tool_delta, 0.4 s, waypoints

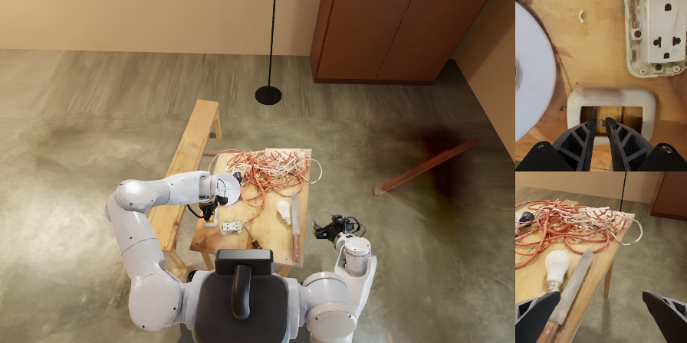R 283 1056 462, -21 60 77, 96 -1 27, 82. L -188 1185 554, 0 100 0, 0 0 -100, 10. Camera 1222, 2 84 55, 100 -2 0

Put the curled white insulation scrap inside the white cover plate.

L581484477500500500505
